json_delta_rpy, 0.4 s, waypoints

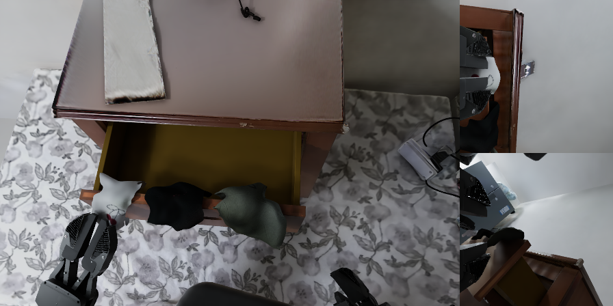R 167 -138 343, 52 65 55, 77 -7 -64, 35. L 258 268 422, 85 -40 34, -42 -91 0, 11. Camera 149 -6 1051, 35 8 -93, 2 -100 -7

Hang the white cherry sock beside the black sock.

{"right": {"position": {"x": 0.8, "y": 0.0, "z": 0.2}, "rotation": {"roll": -0.1, "pitch": 0.0, "yaw": 0.0}, "grip": 0.44}, "left": {"position": {"x": -4.9, "y": 2.2, "z": 3.5}, "rotation": {"roll": -0.1, "pitch": 0.0, "yaw": 0.1}, "grip": 0.47}}
